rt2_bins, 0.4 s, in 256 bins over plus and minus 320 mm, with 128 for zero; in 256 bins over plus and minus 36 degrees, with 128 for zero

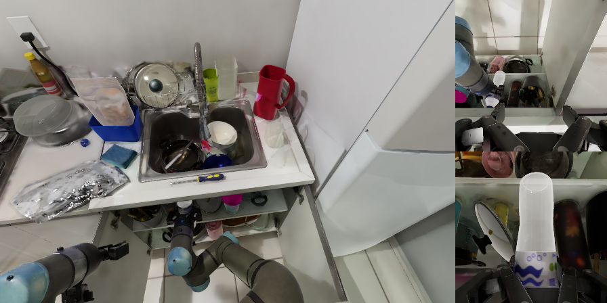R 582 124 156, 85 0 -53, 0 100 0, 60. L 376 309 422, 45 -2 -89, 3 100 0, 88. Camera 164 -3 1106, 58 -8 -81, -14 -99 0

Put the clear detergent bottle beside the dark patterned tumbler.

0 131 128 128 128 109 129 195 128 128 128 128 128 128 0
